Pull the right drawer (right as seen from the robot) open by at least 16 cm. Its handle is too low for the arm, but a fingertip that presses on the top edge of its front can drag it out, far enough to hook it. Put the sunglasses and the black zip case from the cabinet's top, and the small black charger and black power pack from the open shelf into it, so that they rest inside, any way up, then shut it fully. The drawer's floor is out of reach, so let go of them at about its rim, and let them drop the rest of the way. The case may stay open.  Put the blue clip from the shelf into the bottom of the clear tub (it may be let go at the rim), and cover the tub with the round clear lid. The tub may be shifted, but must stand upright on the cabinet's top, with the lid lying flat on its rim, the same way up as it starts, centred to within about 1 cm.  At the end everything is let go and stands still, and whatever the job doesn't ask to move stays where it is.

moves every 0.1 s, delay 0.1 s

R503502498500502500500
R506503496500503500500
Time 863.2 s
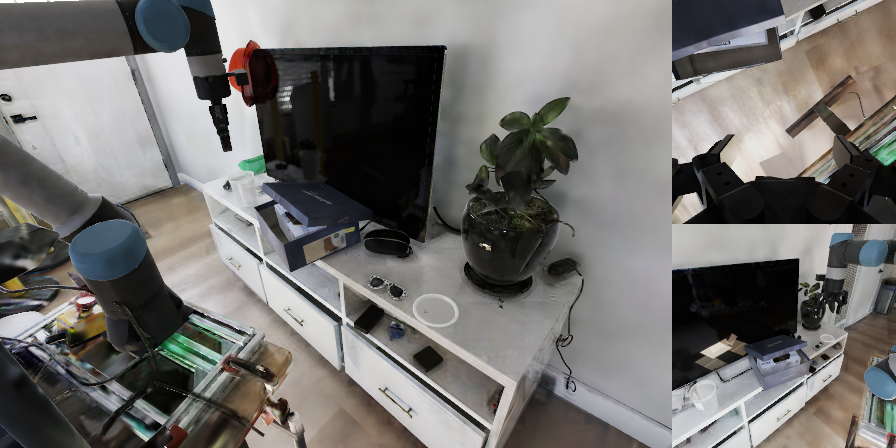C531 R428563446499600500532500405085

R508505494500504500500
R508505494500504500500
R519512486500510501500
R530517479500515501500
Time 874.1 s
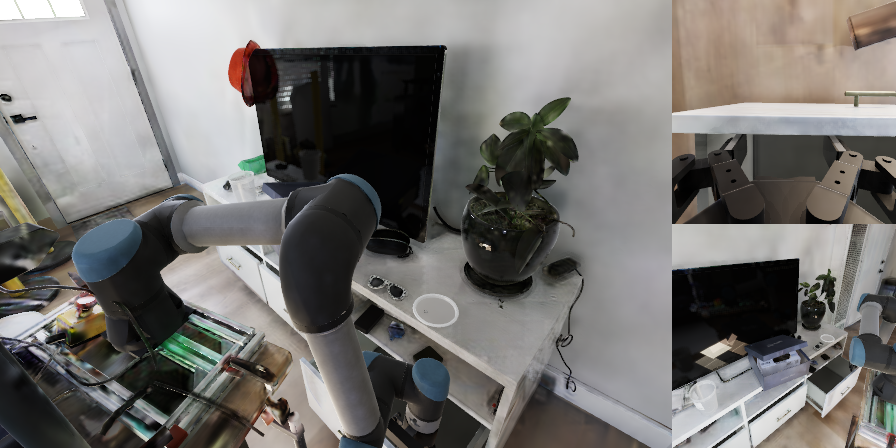C531 R530734345489599489431500572068

R503493504
R506485507
R512475515502501498500
R514470522503501497500
R514474536506503493505
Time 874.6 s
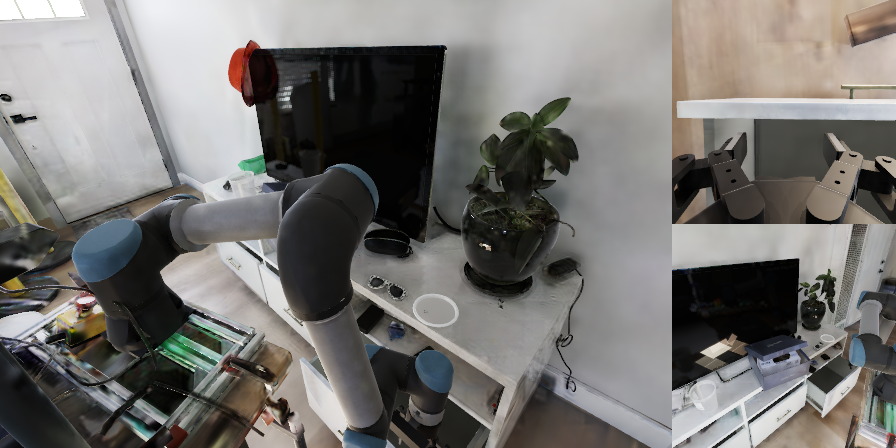C531 R533728348490599490431500573068

R512481546508504491505
R512487561511506486510
R513485569512506484506
R513485573514507482510
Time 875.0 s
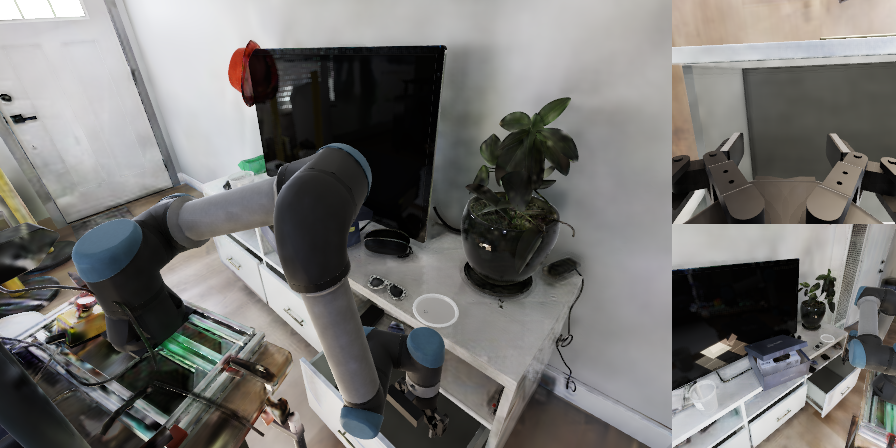C531 R537721365503600501436501577076

R513485571515508481505
R513487566517509477506
R511490563519509473500
R507494548516507476500
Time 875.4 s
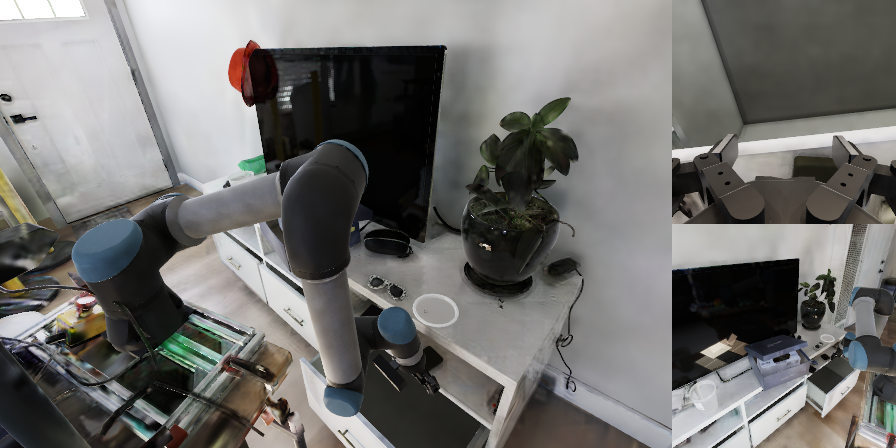C531 R543715390531593519445501583084

R503498535512505482500
R499501517506502492500
R497503509503501497500
R497503503
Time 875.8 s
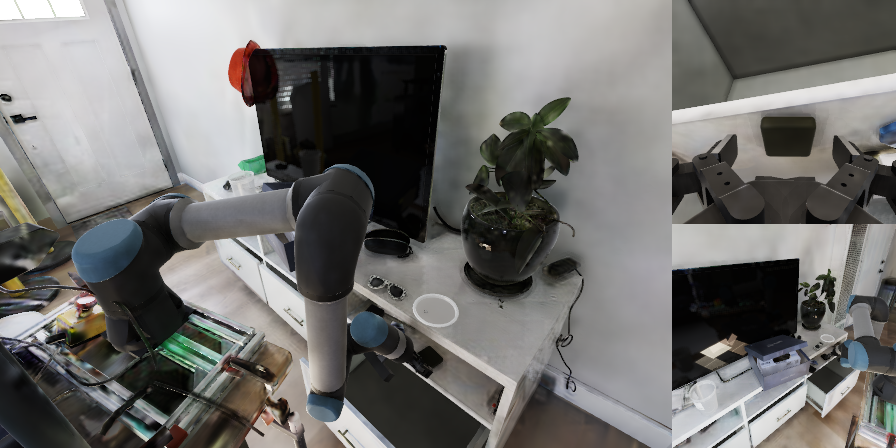C531 R544713400550582529450501587084

R498503503
R497504503
R497503503
R498502502
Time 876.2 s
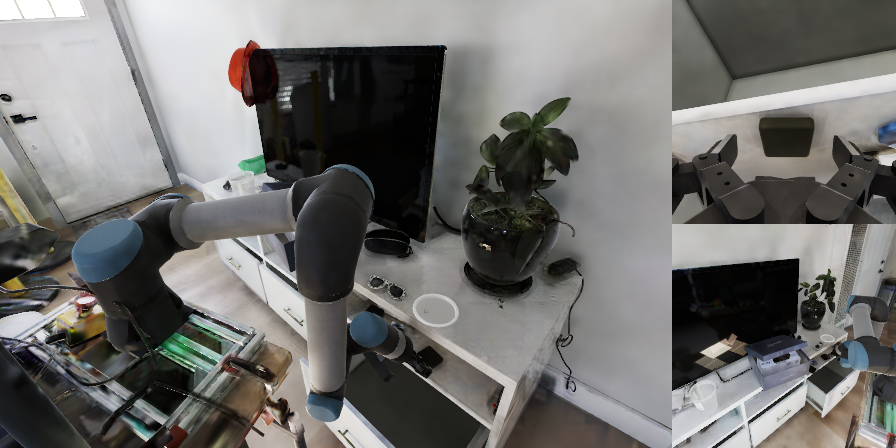C531 R544713400550581529450500587084

R499501501
hold
hold
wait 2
R505504504502499498500
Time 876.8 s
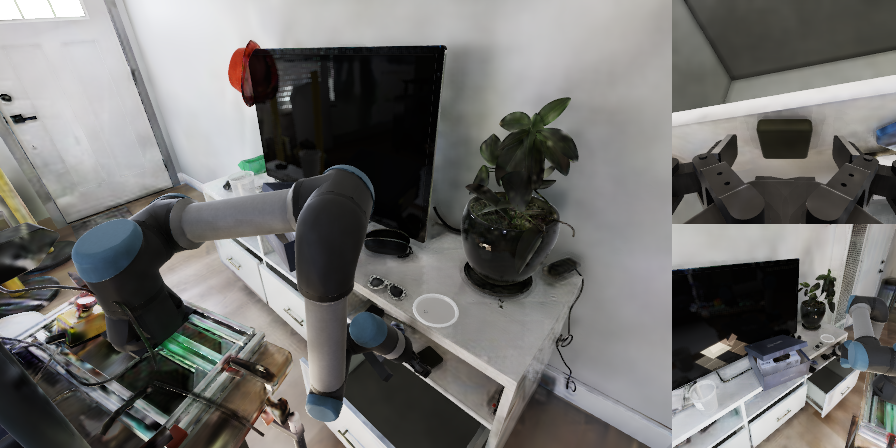C531 R544714401550582529450500587084

R511506507503499495500
R520511511506498491500
R524512513507498488500
R521512512507499489500
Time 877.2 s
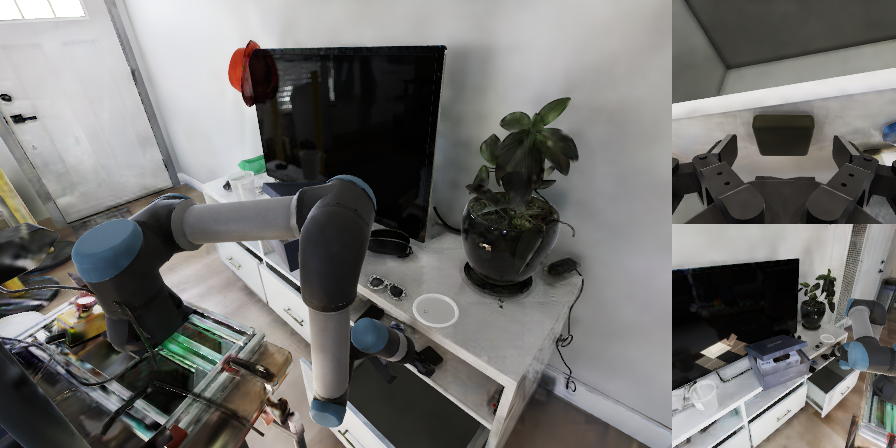C531 R548716404555576534449500586084

R515508508505500491500
R508505504502500496500
R506503503
R503501501500500500460
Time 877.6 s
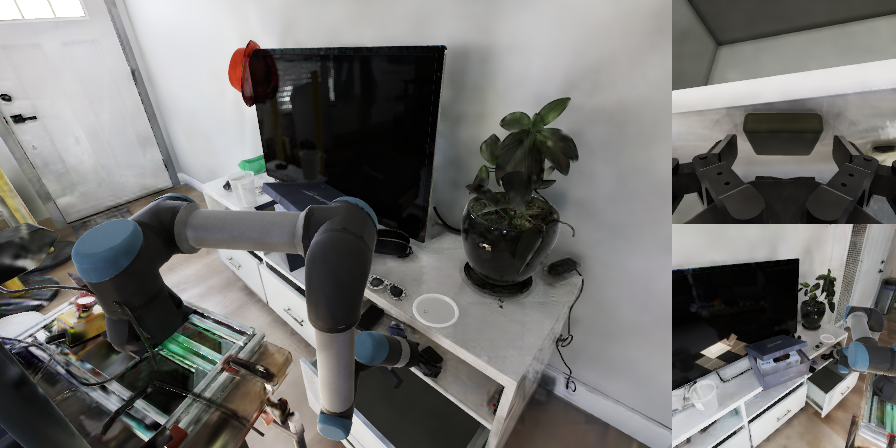C531 R553719407562569538448500585084

R503500500500500499460
R501500500500500500460
R501500500500500500460
R500501500500501500460
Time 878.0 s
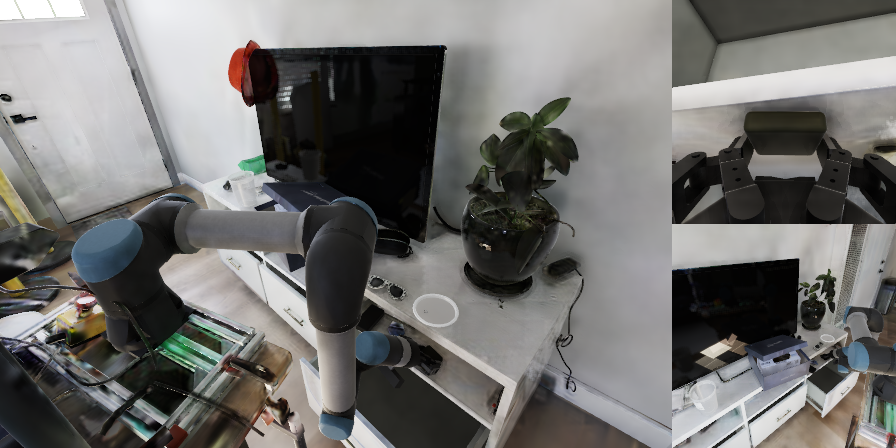C531 R554719407562568538448500585056

R500501500500501500460
R500501499500500500460
hold
hold
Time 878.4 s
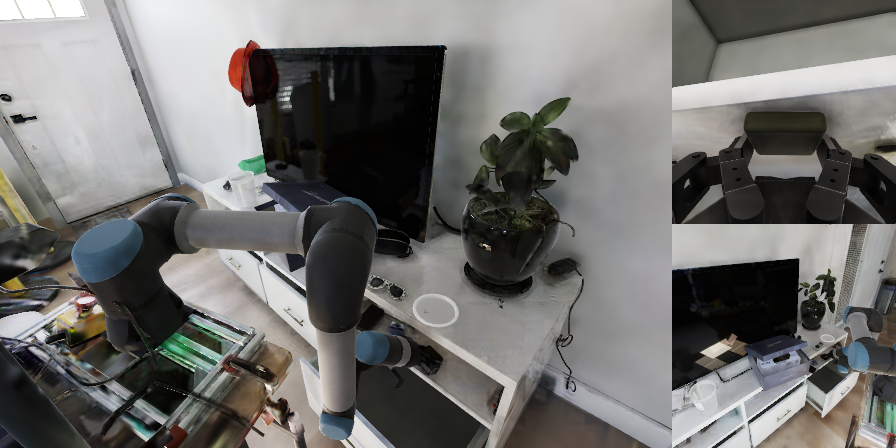C531 R554719407563568538448500585056

R495494496499500502490
R490487493499500503490
R481483484494500509490
R477483476491500515490
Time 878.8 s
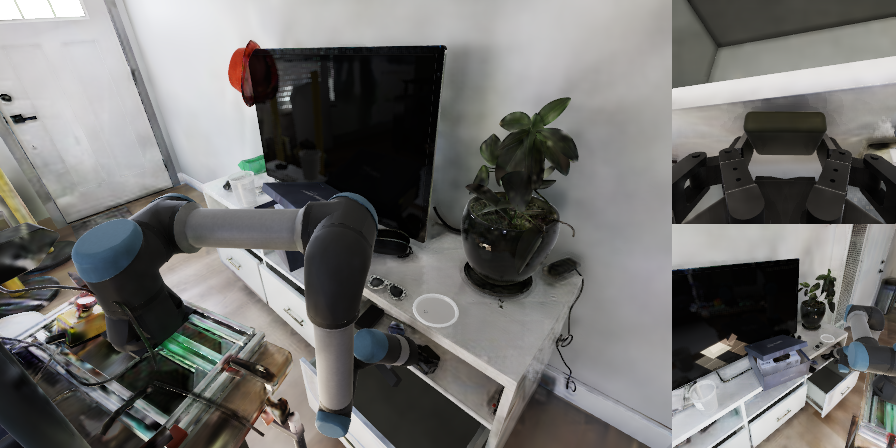C531 R551717406560570538447499585056

R471487467485499522490
R469491464484498525490
R469502464483495524490
R472510468484492522490
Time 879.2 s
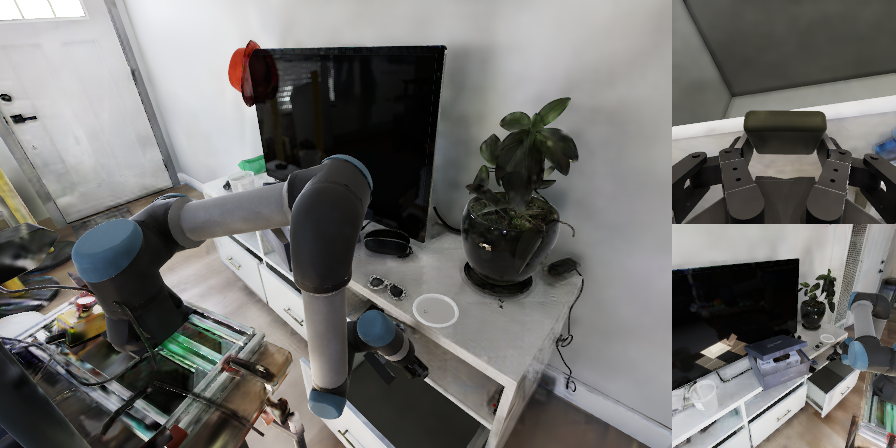C531 R540715396537590525446499584056

R476523471485489519490
R478528473486487517490
R484526480489489513490
R488520486492492510490
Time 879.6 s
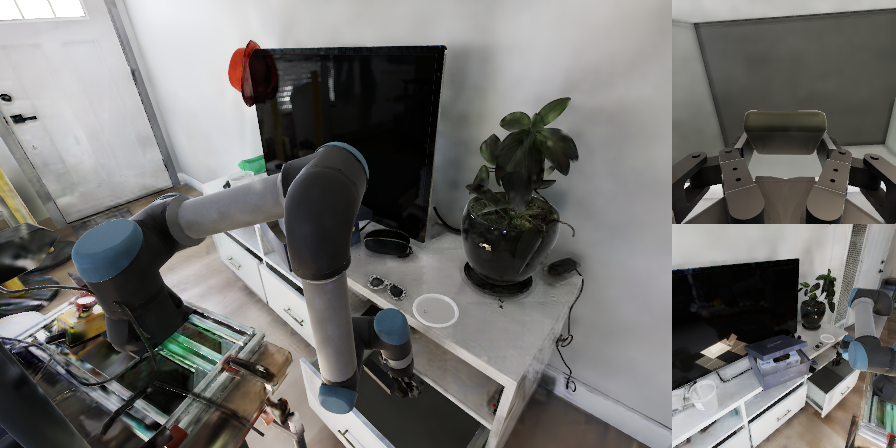C531 R530724386511599510435500576056

R495509493496496505490
R498503496
hold
R502499499
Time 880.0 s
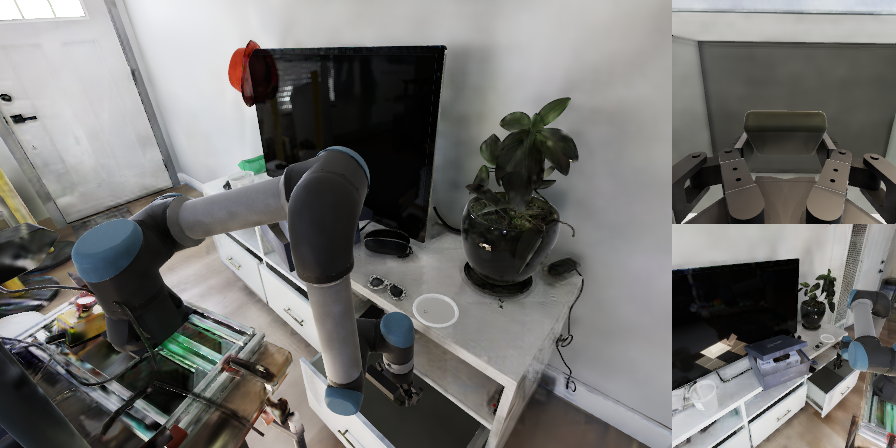C531 R528727383504600505431499572056

R502499499
hold
hold
hold
R501499500500500499529
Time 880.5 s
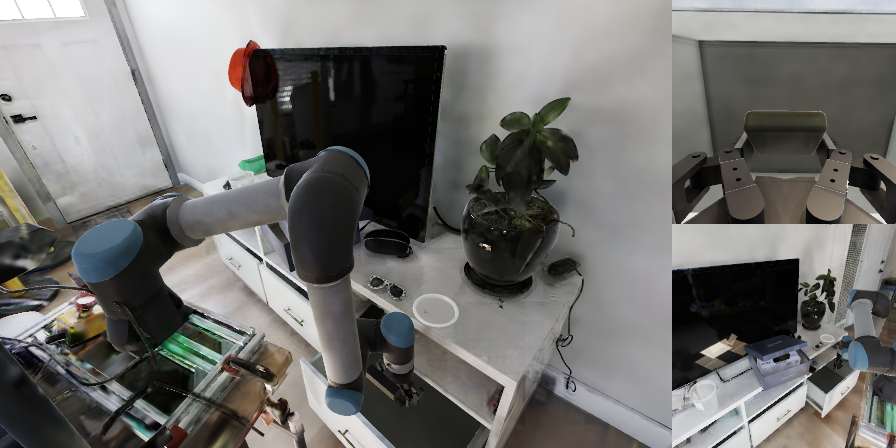C531 R528727383504600505431499572056

R500498500500500499529
R500498500500500500529
R500499500500500500522
R501499499500501500510
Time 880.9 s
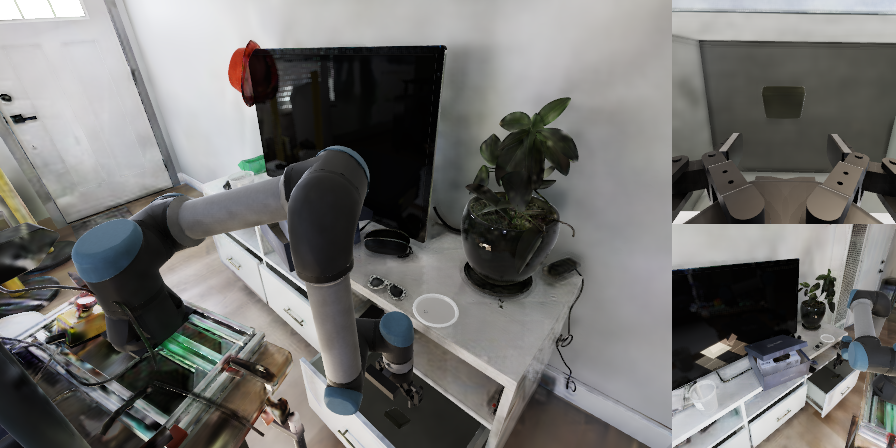C531 R528727383505600505431499572080

hold
hold
hold
R498498505
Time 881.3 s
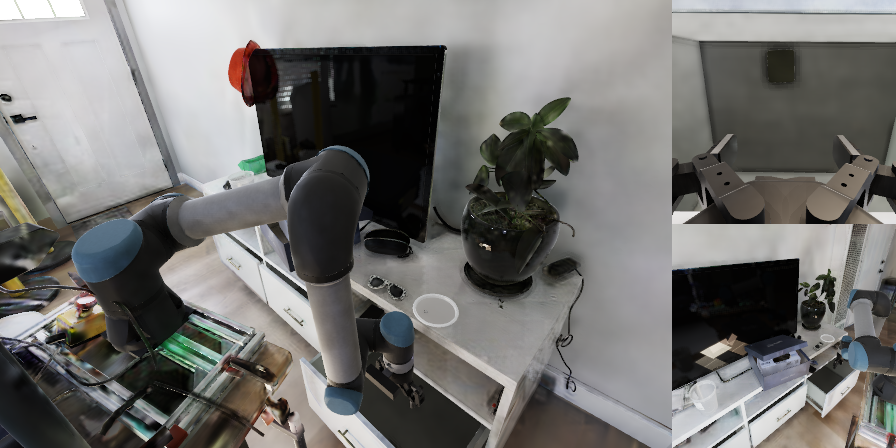C531 R528727383505600505431500572085

R495497511500499499500
R486493526
R480490538501498498500
R471486554502498498500
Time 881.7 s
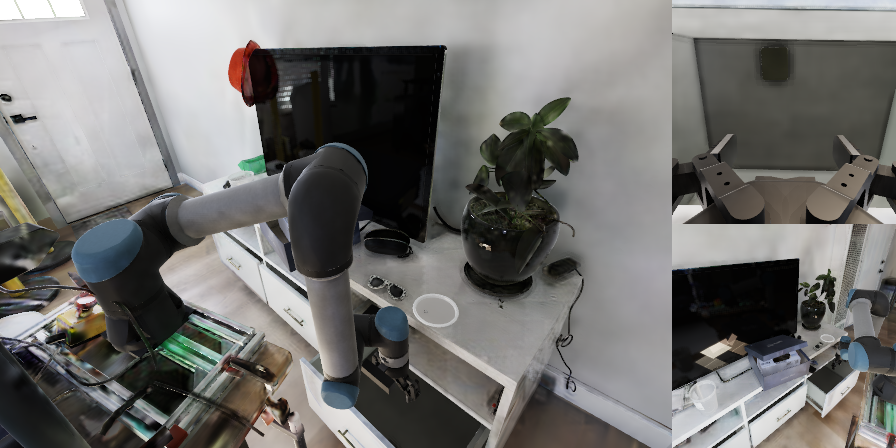C531 R525726388505600505430500572085

R467484562503497498500
R464482568503497497500
R465482569503497496500
R472483567508502490500
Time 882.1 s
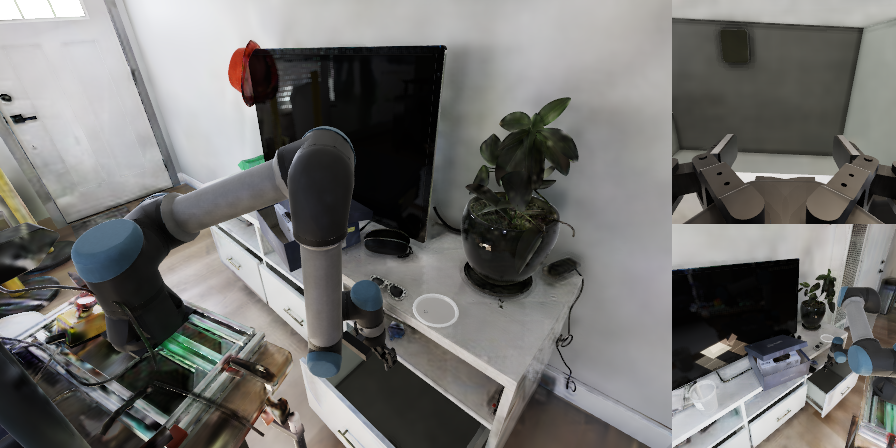C531 R512720410508599509428500569085

R479483566513507486500
R488487553515509484500
R492491541514508486500
R495497520508504492500
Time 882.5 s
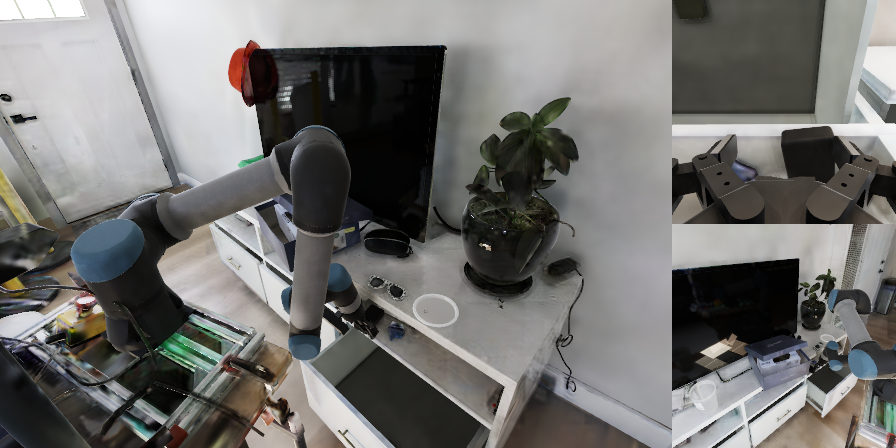C531 R506714432526594522434501575085

R496500509504502498500
R497502501
R497502501
R498501501
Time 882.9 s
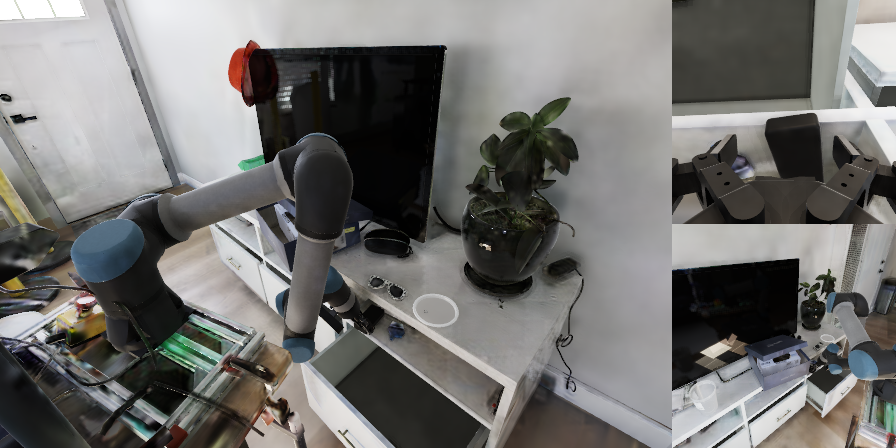C531 R505713435531592526436500577085

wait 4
R501502503501497498500
R503503505503494497500
R507506510507487493500
R509508513510482491500
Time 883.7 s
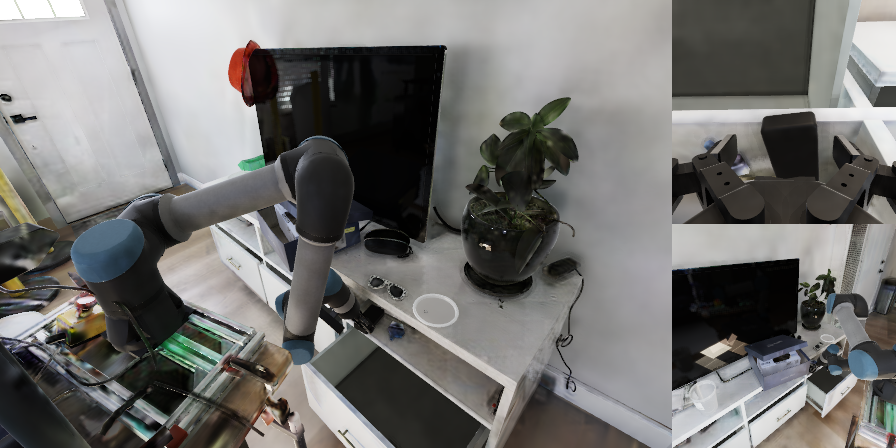C531 R506714437532590530432500573085

R511510515512480489500
R512510515512481490500
R511509513510488492500
R510507511508494493500
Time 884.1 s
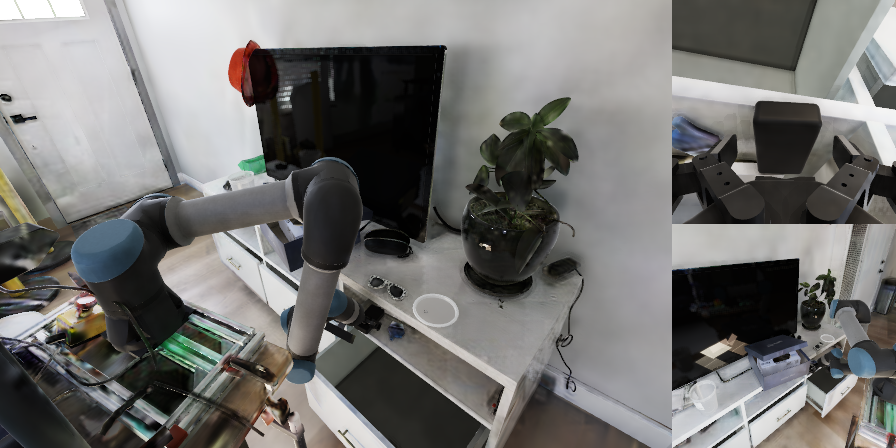C531 R509717442533580550417499555085

R506505506505500497500
R504503503
R502502500500501500460
R502502500499500499460
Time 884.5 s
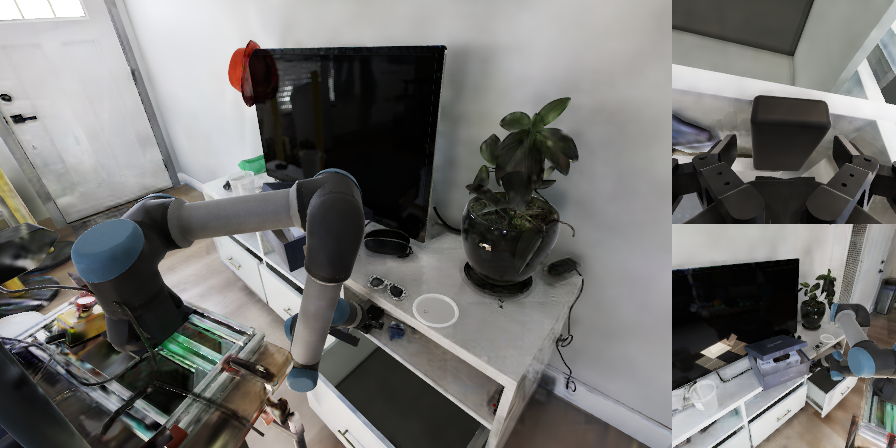C531 R511719445534576556415499553085

R501501500500500500460
R501501500500500500460
R501500500500500500460
R501500499500500500460
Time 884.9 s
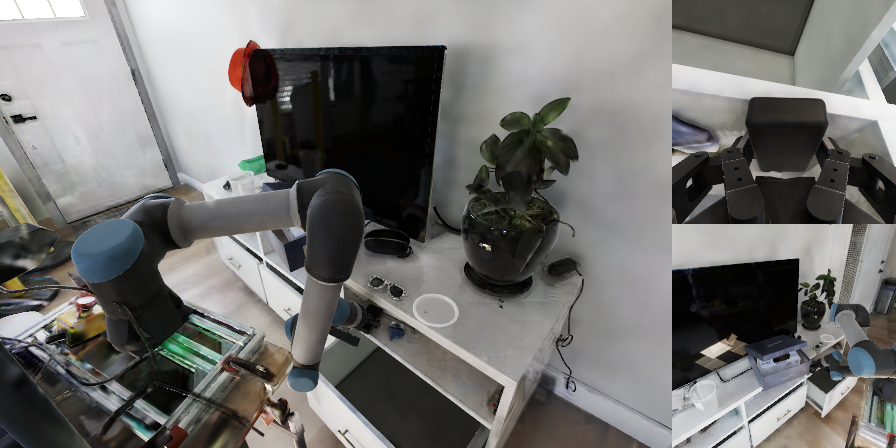C531 R511719445535576556415500553053

R500500499500500500460
hold
hold
hold
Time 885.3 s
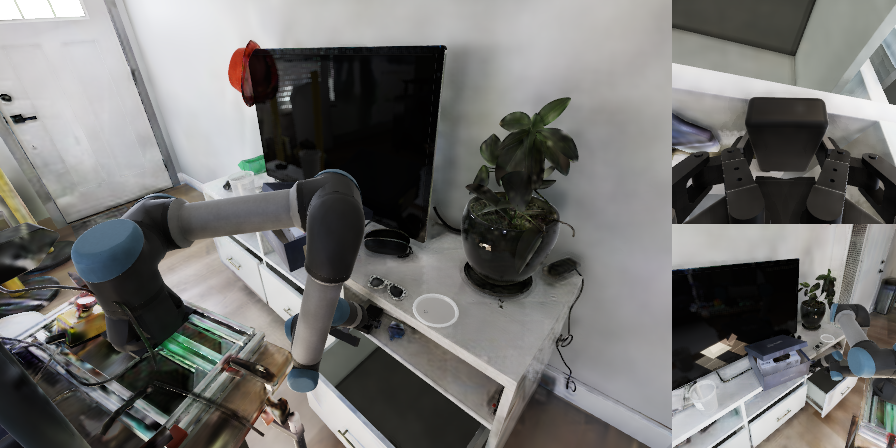C531 R511719445535576556415500553053

hold
R497494496499501501490
R494487492499502501490
R488483488495511505490
R485483487491518508490
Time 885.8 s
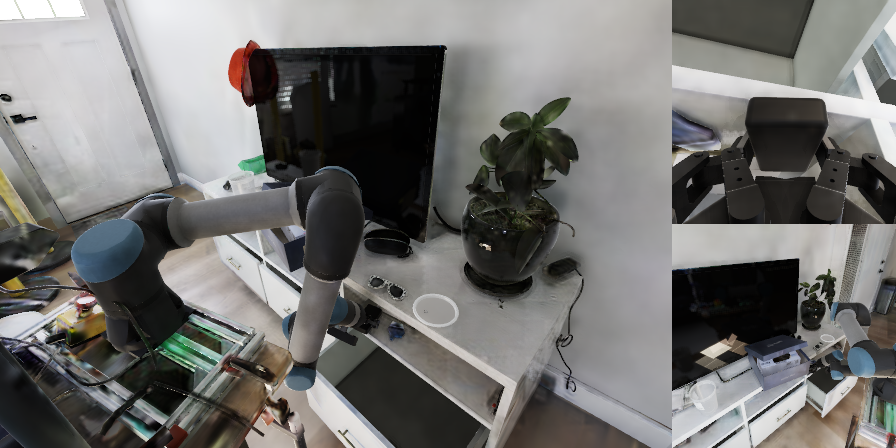C531 R510717444534576555416500554053

R481485485486525512490
R480487485484525514490
R482487481483516516490
R485486478484506516490
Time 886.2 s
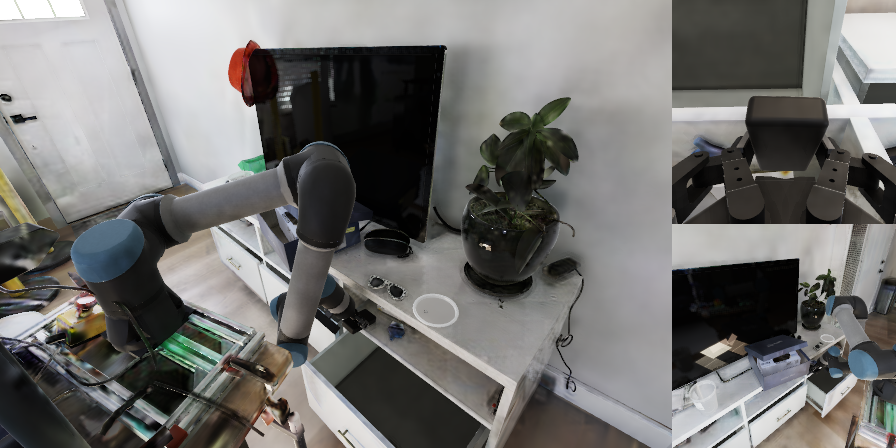C531 R503713438535588532433499574053

R488487471484497518490
R487489468483495519490
R491502470487494516490
R496515474491496510490
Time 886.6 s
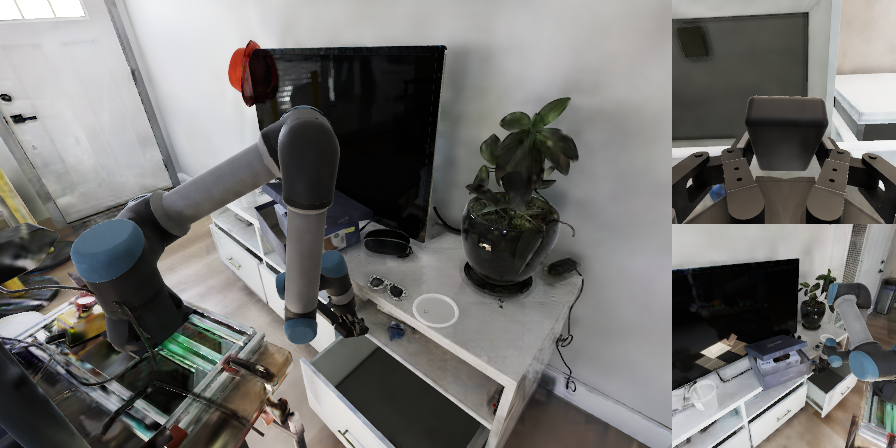C531 R497710428513599511435500576053

R502534479496498504490
R503544481498498501490
R502541485
R501530489
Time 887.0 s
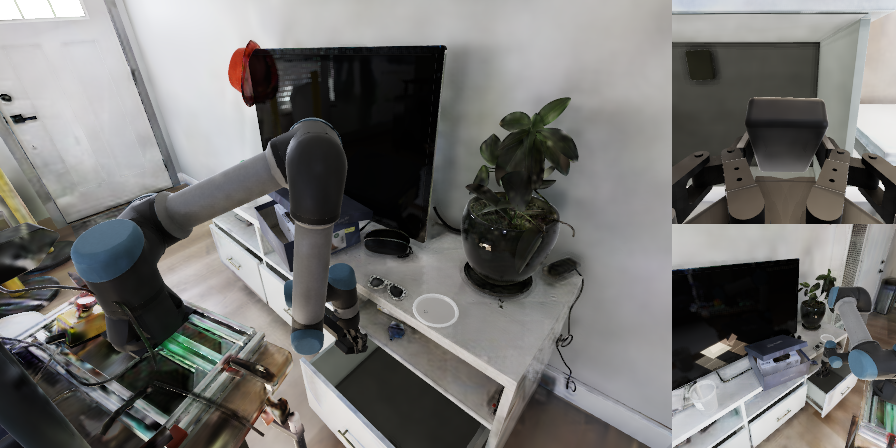C531 R495722419503600503431500573053

R502513494
R502506498
R502500499
R502500500
